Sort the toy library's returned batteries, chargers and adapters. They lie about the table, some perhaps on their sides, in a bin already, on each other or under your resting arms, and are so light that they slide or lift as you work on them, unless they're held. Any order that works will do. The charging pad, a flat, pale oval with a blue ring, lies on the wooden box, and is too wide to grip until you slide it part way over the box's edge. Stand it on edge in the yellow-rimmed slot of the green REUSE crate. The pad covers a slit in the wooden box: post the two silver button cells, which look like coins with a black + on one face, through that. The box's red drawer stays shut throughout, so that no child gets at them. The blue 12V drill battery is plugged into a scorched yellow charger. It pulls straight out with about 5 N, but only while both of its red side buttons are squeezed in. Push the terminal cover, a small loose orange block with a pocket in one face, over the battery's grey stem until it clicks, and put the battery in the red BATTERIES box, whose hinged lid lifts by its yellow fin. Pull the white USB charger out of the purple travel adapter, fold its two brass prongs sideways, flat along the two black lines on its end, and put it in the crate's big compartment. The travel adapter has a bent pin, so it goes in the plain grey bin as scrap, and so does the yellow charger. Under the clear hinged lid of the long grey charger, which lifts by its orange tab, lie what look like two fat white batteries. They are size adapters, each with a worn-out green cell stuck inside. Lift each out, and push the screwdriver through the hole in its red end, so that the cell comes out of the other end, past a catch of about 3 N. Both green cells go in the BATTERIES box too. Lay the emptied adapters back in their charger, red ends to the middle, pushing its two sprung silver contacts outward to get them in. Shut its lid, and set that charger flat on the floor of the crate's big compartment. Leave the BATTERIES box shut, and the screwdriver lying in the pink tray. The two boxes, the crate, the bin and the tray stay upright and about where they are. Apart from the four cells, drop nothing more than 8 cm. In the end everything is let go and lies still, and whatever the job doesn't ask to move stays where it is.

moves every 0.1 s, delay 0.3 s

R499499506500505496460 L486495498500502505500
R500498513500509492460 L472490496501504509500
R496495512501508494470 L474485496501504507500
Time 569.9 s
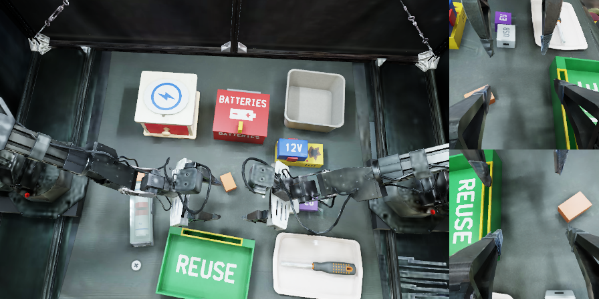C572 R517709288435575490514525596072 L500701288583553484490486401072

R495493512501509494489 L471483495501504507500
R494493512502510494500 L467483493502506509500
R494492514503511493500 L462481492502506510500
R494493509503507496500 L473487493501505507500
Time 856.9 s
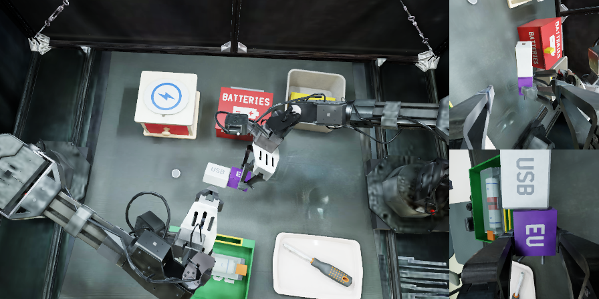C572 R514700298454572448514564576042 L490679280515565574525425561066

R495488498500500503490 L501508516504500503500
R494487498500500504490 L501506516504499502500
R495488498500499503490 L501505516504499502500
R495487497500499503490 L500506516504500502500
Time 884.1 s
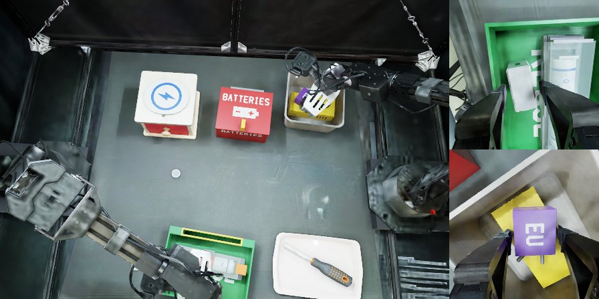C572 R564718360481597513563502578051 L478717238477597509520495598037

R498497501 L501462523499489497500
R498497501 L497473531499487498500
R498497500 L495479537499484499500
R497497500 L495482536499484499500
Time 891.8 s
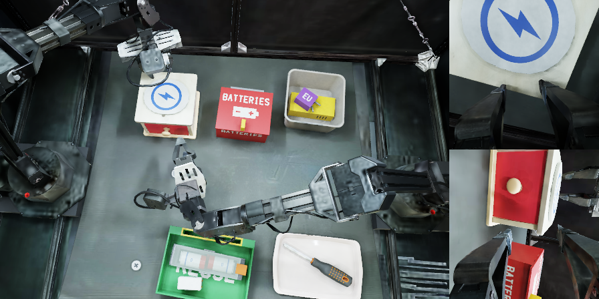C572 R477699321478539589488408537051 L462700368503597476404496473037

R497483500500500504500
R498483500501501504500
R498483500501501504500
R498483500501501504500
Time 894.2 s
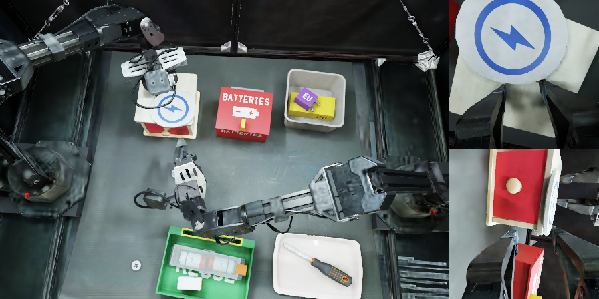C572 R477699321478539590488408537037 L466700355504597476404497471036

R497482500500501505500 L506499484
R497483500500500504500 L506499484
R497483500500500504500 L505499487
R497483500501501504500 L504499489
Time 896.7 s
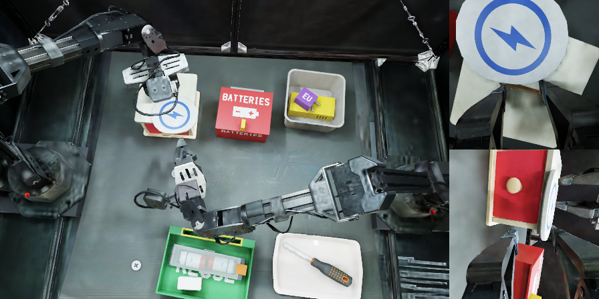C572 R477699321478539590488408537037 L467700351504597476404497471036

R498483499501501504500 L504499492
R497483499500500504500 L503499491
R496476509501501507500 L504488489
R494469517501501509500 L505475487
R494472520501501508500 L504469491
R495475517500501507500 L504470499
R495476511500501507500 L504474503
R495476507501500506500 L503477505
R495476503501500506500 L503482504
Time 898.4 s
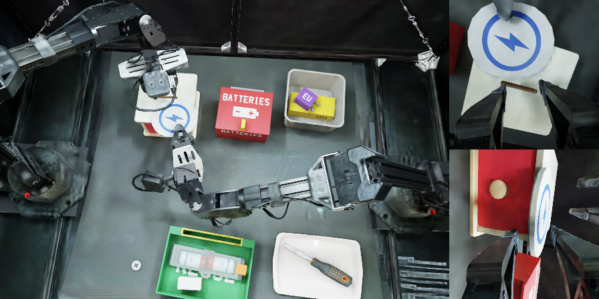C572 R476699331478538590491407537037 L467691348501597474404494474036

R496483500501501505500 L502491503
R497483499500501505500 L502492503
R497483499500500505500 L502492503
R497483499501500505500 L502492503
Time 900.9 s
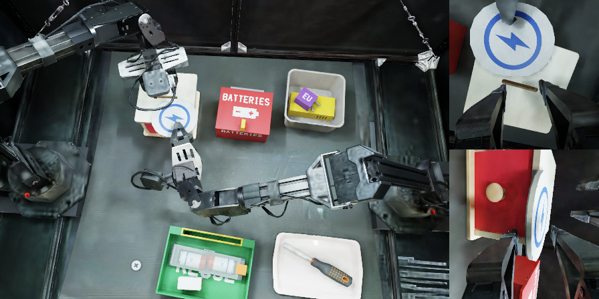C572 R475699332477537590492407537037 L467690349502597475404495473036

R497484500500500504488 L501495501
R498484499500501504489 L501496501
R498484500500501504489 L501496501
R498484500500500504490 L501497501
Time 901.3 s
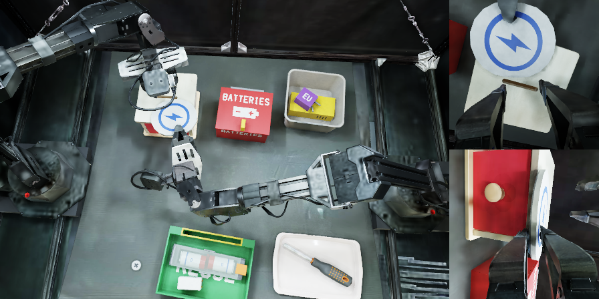C572 R475698332477537590492407536012 L467689349502597475404495473036

R497484498500500504490 L501497501
R498484500500501504490 L501497501
R498484500500501504490 L501497501
R498484499500501504490 L501497501
R497484498500500504490 L501497501
R500473495499501504490 L496495497501492501500
R501460490498501504490 L492493493501485501500
R506455478491503504490 L487493489501481502500
R508452467486504505490 L485495487501481502500
R505457467488503506490 L489497489500486501500
R507465463485503506491 L489498488501486501500
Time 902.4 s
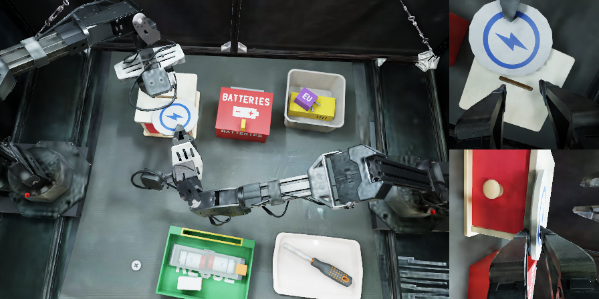C572 R476697332478538590490407537011 L467687348504597476407495464036

R510472458481504505492 L487498487500482502500
R513475452477505505493 L485497485501479502500
R514480446475505504493 L484496484501479502500
R514483444475505503493 L485497483501479502500
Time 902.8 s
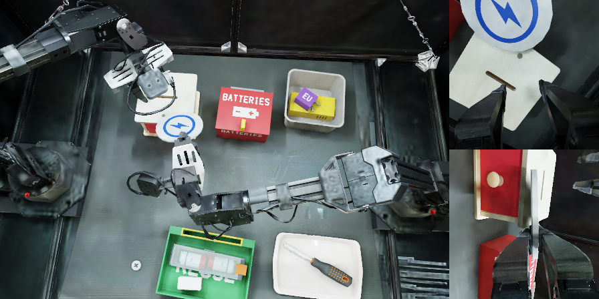C572 R479690324484552584493415552007 L462685346508597479419494442036

R513477448476505504494 L485498483501480502500
R513469454476507505494 L485498483501480502500
R513468456476507505494 L485498484501480502500
R512469455477507505494 L485499484500479502500
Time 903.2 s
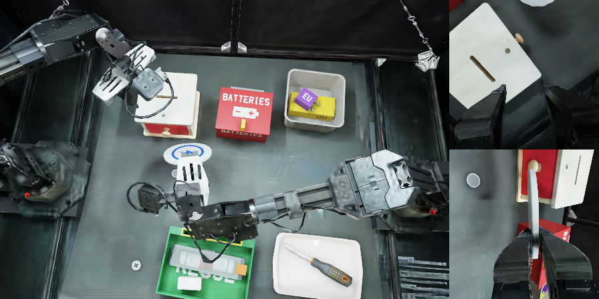C572 R484692311490572569497430572007 L457683343511598482437493423036

R513469454477507505494 L485499484500479503500
R513470453476507505494 L485498484501480503500
R513470453476507505494 L485499483501480503500
R513469454476507505494 L485499484500480503500
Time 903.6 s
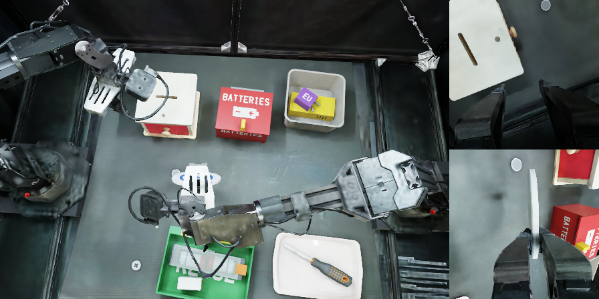C572 R490692295497589545505455589007 L450680339515598487465493407036

R513469454476506505494 L484499485500480503500
R513476457478506505494 L484500485500480503500
R513485461481505504494 L485500486501482503500
R509486473487503504494 L490502490500488503500
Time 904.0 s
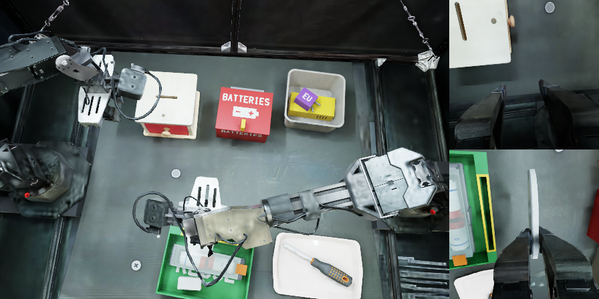C572 R494691281500598519514481597007 L444678335516598493493494400036

R505491483493501504494 L492503492500490503500
R502494491496500504494 L492503492500490504500
R501495493498500504494 L493503492500491504500
R501493495498500504494 L494504493500493503500
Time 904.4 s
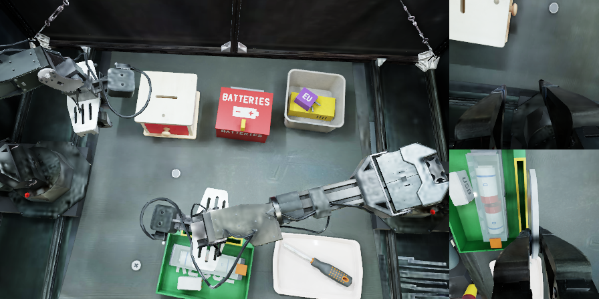C572 R498693271500600500520500598007 L439676331516599497516494401036

R501490495499500504494 L495504496500496503500
R500486496499500504494 L495504496500495503500
R500485496499500504494 L494504495500494503500
R499485496499500504494 L494504494500493503500
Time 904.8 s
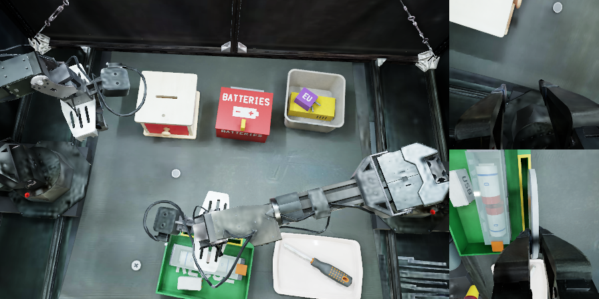C572 R498697270500600498520502598007 L436675329515599499528494404036

R500485496499499504494 L494504494500493503500
R500484496499499504494 L495504494500494503500
R499485495499499504494 L497505496500497503500
R500485496499500503494 L498506498500500503500
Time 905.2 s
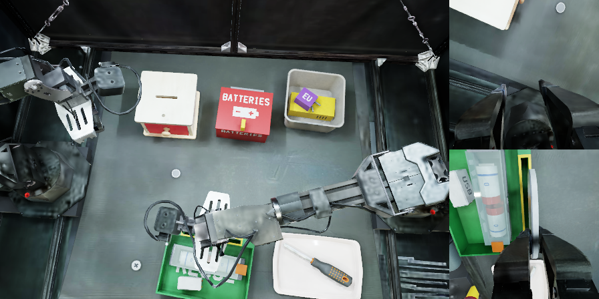C572 R498698270499600498521502598007 L434674328515599500538495408036

R500485496499499503494 L499506500500501503500
R500485496499499503494 L500506500500501503500
R500485496499500503494 L500506500500501503500
R500485496499500503494 L500506500500501503500
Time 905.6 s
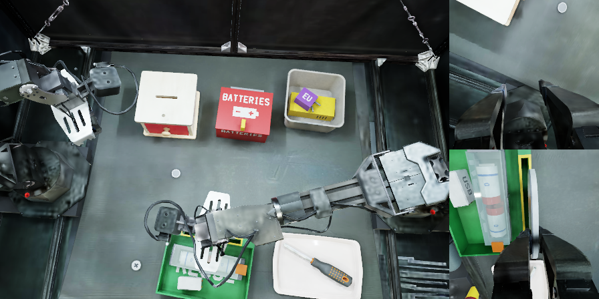C572 R498698270499600498521502598007 L433674327515599501542495409036

R499484496500499503494 L500506499499501503500
R500484496500499503494 L500506500499501503500
R500485496499499503494 L501506499499501503500
R499485495499499504494 L501506500
R500485496499500503494 L501506500
R499484496499500503494 L501506500
R500485496500499503494 L501506500
R500484496500499503494 L501506500
R500485496499500503494 L501506500
R500485496499499503494 L501506500
R499484495499499503494 L501506500
R500485496499500503494 L501506500
R500484496499500503494 L501505500
R499484496500499503494 L501504500
R500484496500499503494 L501504500
R499485495499500503494 L501504500
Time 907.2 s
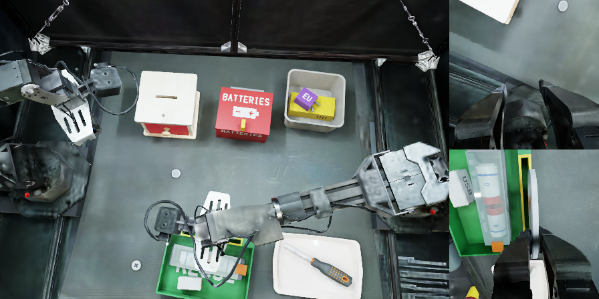C572 R498698270499600498521502598007 L432674327514599501542495410036

R499485495499499503494 L501504500
R499485496499499503494 L501504500
R499484496499500504494 L501504500
R500478496499500503494 L501504500
R500471496499499503494 L501504500
R499470492497499504494 L501504500
R496471489495499505494 L501504500
R496474490496499505494 L501504500
R497476494498499505494 L501503500
R497478496498499505494 L501503500
R498479496499499505494 L500503500
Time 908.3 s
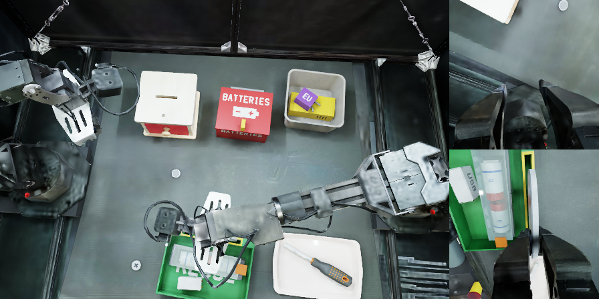C572 R499696269500600496521504598007 L433675327513599501542495410036

R497479496499499505494 L500503500
R497479496499499505494 L500502500
R498479497499499505494 L500503500
R498479497499500505494 L500503500
R497479496499500505494 L500503500
R498479497499499505494 L500503500
R498479497499499505494 L500503500
R498479497499499505494 L501502500
R498478497499499505494
R499479497499500504494
R498479497499500504494
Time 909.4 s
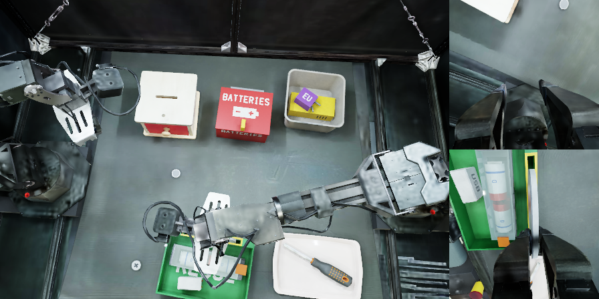C572 R498695268499600495521505598007 L433675327512599500542495409036

R498479497499499504494
R498479497499499505494
R497480496499500505494
R497479496499500505494
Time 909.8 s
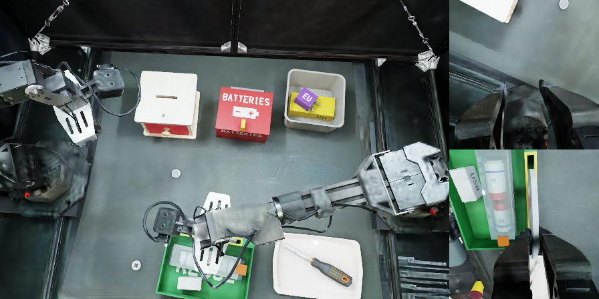C572 R499695268500600495521505598007 L433675327512599500542495409036

R498479496499499505494
R498480497499499505494
R498480497499499505494
R498479497499500504494
R499480497499500504494
R499480497499499504494
R498480497499499505494
R498480497499499505494
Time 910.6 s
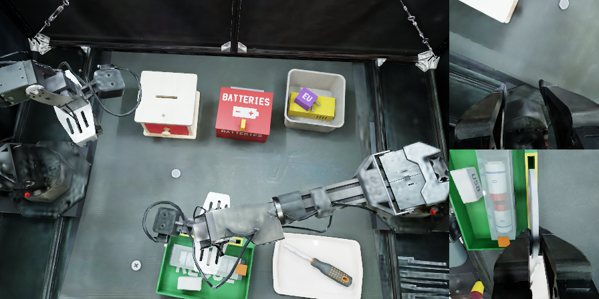C572 R498695268499600495521505598007 L433675327512599500542495409036

R498480497499500504494
R499479497499499504494
R498480497499499504494
R498480497499500505494
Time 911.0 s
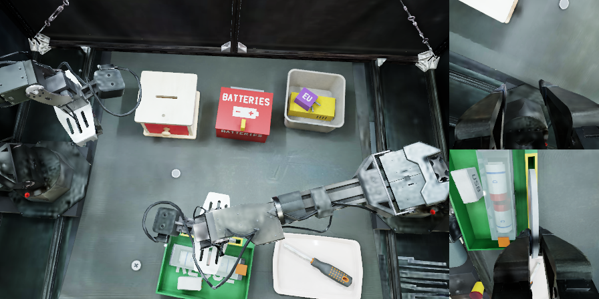C572 R498695268499600494521506598007 L433675327512599500542495409036

R498480497499500505494
R496480496499499505494
R496480495499499504494
R494480494499500504494
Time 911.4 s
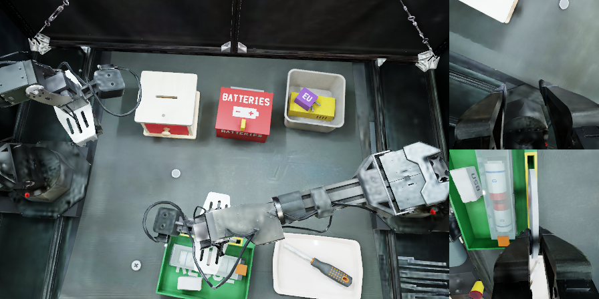C572 R498695268499600495521505598007 L433675327512599500542495409036

R493482494499500504494
R495487494499499504494
R497490495499499503494
R497492495499499503494
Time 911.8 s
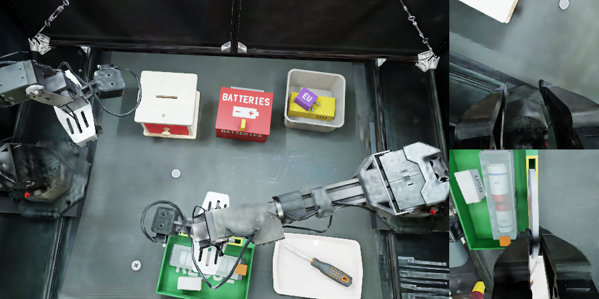C572 R497693268498600494521506598007 L433675327512599500542495409036

R498495495
R499496496
R500498496
R500499496
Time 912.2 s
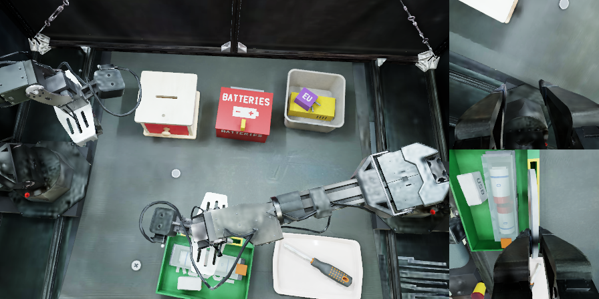C572 R497693267498600494521506598007 L433675327512599500542495409036

R500498496
R500499497
R500499496
R500498496
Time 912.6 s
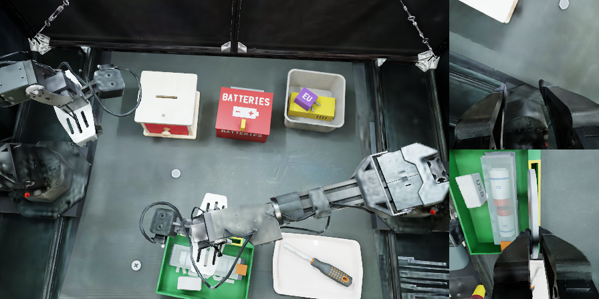C572 R496696267497600494521507598007 L433675327512599500542495409036

R500499496
R500499496
R500500500500500500494
hold
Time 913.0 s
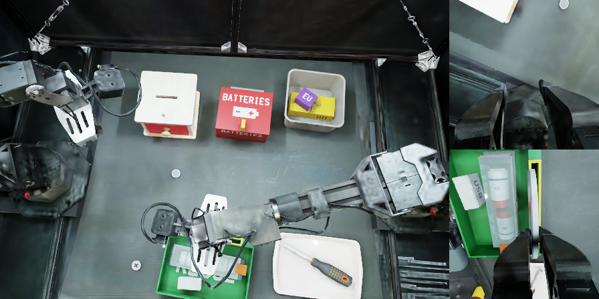C572 R496698267497600494521507598007 L433675327512599500542495409036

hold
R501499499
R501498499
R501497499
R501496499
R500496499
R500493500
R501490499
R500487500
R500485499
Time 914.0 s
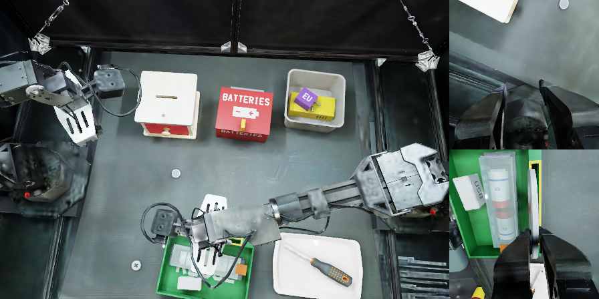C572 R496698267496600494521507598007 L433675327512599500542495409036

R498482499
R497480499499500503494
R497479498499500503494
R497478499499500503494
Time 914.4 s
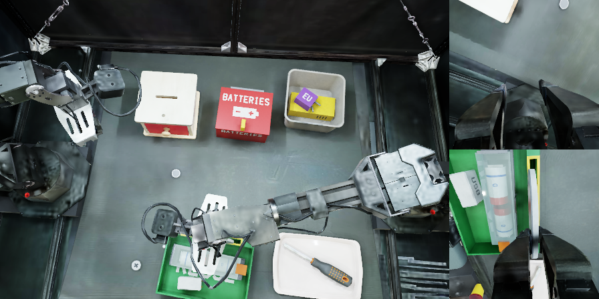C572 R497697267499600494521506598007 L433675327512599500542495409036

R497479498499500503494
R497480500499500504494
R497480501499500504494
R497480503500500504494
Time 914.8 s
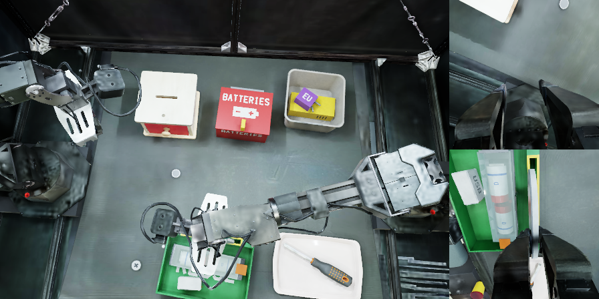C572 R497696267500600494521506598007 L433675327512599500542495409036

R498480505500500504494
R498480506499499504494
R498479506499499504494
R498479503499500504494
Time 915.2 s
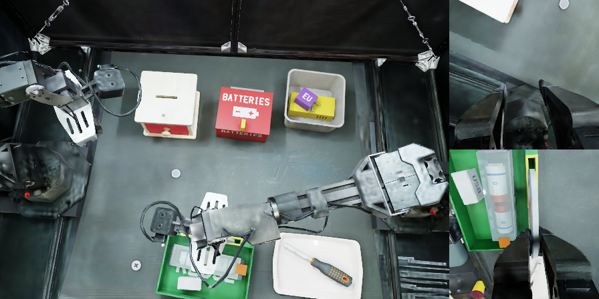C572 R497695268500600494521506598007 L433675327512599500542495409036

R499479498499500504494
R499480494499500504494
R498479492499500504494
R497480490499500505494
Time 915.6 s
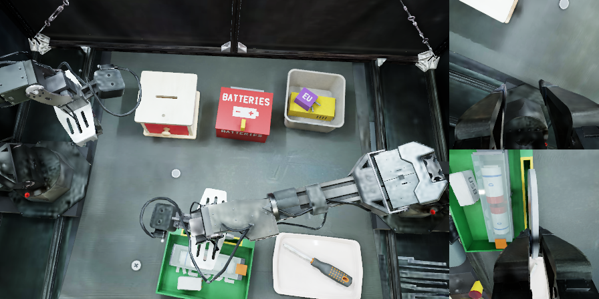C572 R497695270501600494521505598007 L433675327512599500542495409036

R497481489499499505494
R497484491499499504494
R497487493499499504494
R497490494499499504494
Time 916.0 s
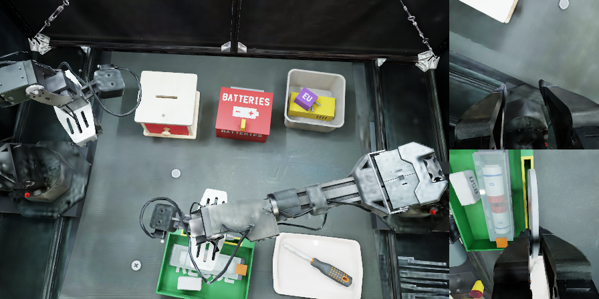C572 R497694269500600494521505598007 L433675327512599500542495409036

R498491494499499504494
R500493495500500503494
R500495496
R500495495
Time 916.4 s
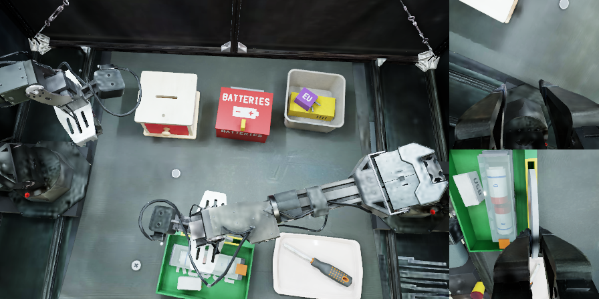C572 R496694268499600494521506598007 L433675327512599500542495409036

R500496495
R501498496
R500498495
R500498496
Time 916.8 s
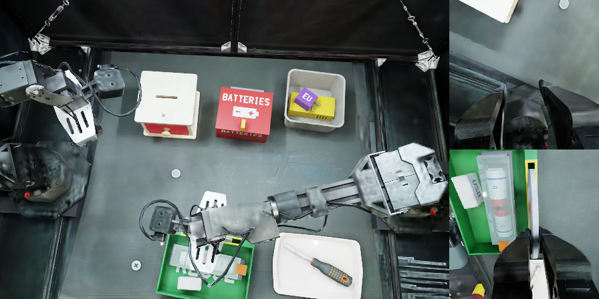C572 R496696268498600494521506598007 L433675327512599500542495409036

R500498495
R501500495
R500500500500500500494
R500500500
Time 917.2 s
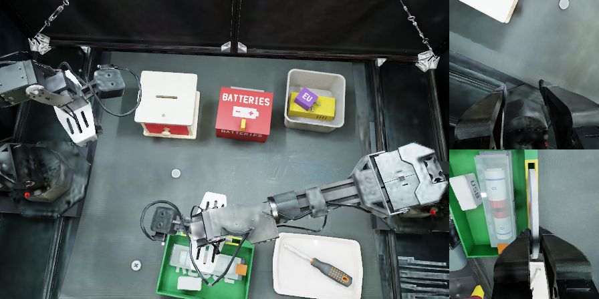C572 R496698268498600494521506598007 L433675327512599500542495409036

R501500500
R501498499
R502498499
R501497499
R501495499
R501496500
R501493499
R501490499
R501487499
R500485499
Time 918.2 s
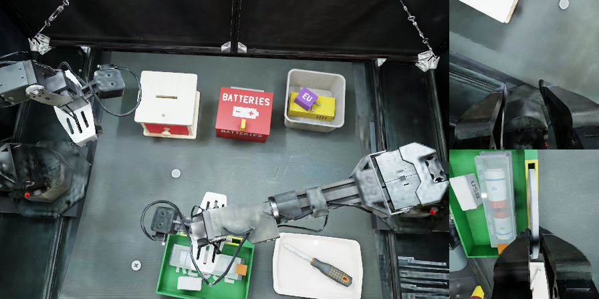C572 R496698268498600494521507598007 L433675327512599500542495409036

R498484498
R496482498499500503494
R497480498499500503494
R497479498499500503494
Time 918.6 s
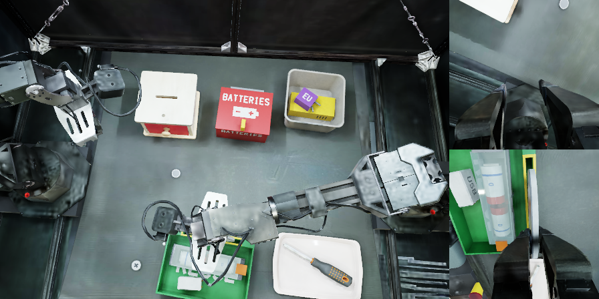C572 R498698269501600495521505598007 L433675327512599500542495409036

R496477498499500503494
R496480499500500504494
R497482497500500504494
R497482496499500503494
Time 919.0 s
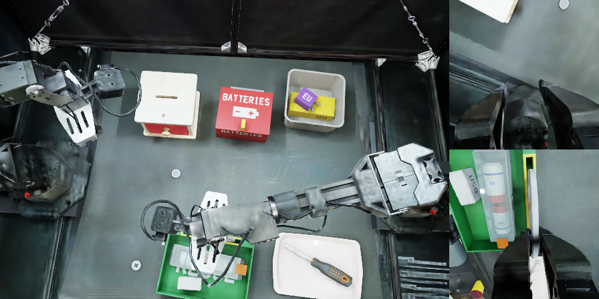C572 R498695268501600494521505598007 L433675327512599500542495409036

R497482494499500503494
R497484493499500503494
R497487492499500503494
R498488493499500503494
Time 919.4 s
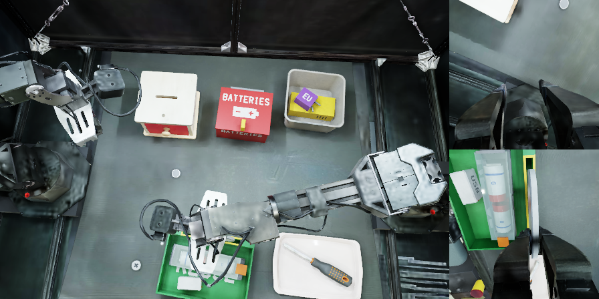C572 R497694268501600495521505598007 L433675327512599500542495409036

R498491493499499503494
R498493493500499503494
R499496493500499503494
R500498494
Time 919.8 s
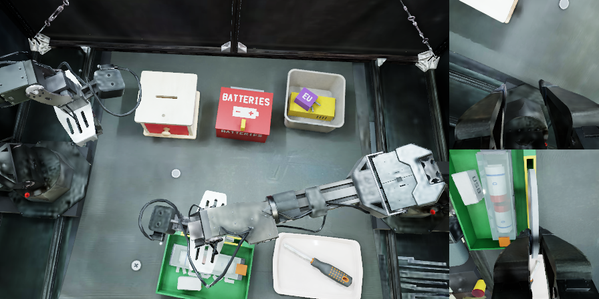C572 R497693268501600494522505597007 L433675327512599500542495409036

R500498495
R500498496
R500499496
R501499496
